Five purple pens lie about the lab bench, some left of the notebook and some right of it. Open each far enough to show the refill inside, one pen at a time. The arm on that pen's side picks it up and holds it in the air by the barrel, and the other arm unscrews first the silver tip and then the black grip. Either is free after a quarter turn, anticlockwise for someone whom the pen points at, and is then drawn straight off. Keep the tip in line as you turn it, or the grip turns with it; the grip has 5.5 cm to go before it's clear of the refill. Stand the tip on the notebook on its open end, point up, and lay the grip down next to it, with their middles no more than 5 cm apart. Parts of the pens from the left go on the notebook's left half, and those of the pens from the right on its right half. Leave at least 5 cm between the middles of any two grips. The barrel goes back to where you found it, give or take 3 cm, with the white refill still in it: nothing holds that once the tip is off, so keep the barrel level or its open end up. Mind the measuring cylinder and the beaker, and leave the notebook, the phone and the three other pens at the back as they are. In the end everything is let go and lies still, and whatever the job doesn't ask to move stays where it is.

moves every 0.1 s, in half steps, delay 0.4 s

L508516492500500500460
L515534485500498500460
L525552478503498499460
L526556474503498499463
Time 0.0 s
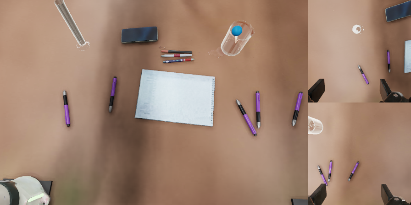C571 R650578347499600493600501503089e652523234 L417580363499600494598500481088e393523251

L525556471503496499473
L524556473502496501484
L525556476502498501494
L526558474
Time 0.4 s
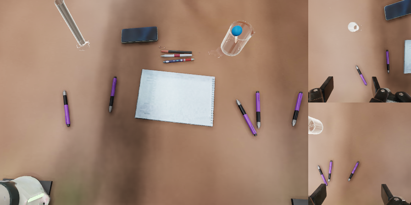C571 R650578347499600493600501503089e652523234 L420587360499600494598500481060e393523248

L526558474503498499500
L524556473
L524556473503498499500
L526556474503496499500
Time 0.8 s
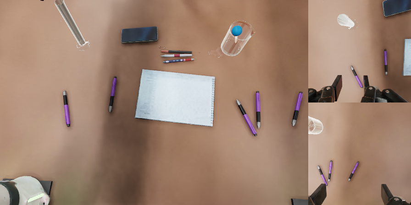C571 R650578347499600493600501503089e652523234 L425599355499600494599500483038e393522244

L528558475
L526556474
L526556474502498501500
L526556474
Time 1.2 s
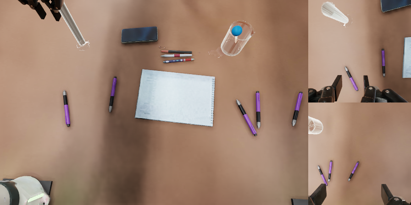C571 R650578347499600493600501503089e652523234 L431611349499600495599500485038e393521241

L525556476503498499500
L523556477503496499500
L525558476
L528558475
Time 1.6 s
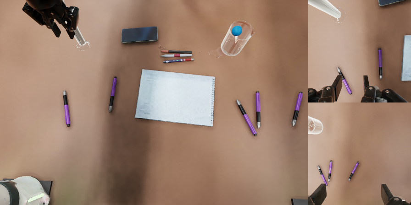C571 R650578347499600493600501503089e652523234 L436623344499600496599500486038e394521240

L527556477503498499500
L525556476
L526558474502498501500
L528558475502496501500
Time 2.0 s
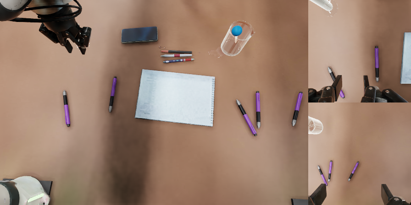C571 R650578347499600493600501503089e652523234 L441635339500600496599500487038e395521240

L526558479
L525556478
L525556478503498499500
L525558478
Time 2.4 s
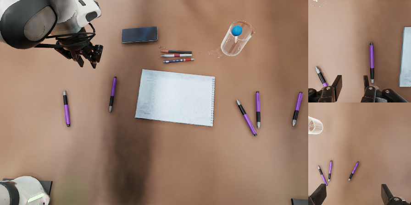C571 R650578347499600493600501503089e652523234 L447647333500600497599500489038e397522243

L522554479504498502500
L520544483
L518532488
L507518494
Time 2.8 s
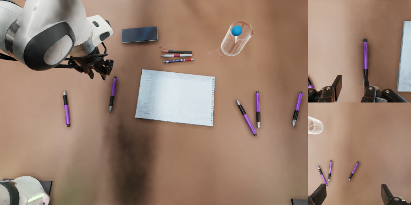C571 R650578347499600493600501503089e652523234 L452658328500600498600500491038e400523248

L504516495501498498500
L508516492
L510520491
L509516493
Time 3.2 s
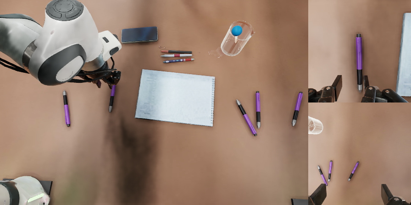C571 R650578347499600493600501503089e652523234 L456667324500600499600500491038e402525252

L505512498
L504512495
L507514494
L506512496
